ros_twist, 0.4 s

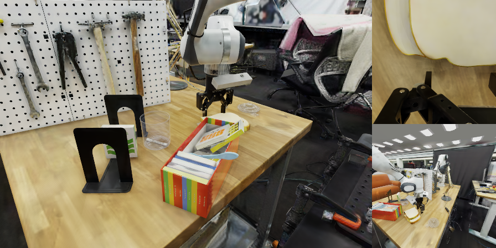R 614 -55 16, 0 0 -100, 32 95 0, 76. Camera 132 528 392, 65 -59 -48, -68 -74 -1

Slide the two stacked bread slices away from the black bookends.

twist: {linear: {x: -0.056, y: 0.024, z: 0.006}, angular: {x: 0.00, y: 0.01, z: 0.18}}
gripper: {position: 0.076}
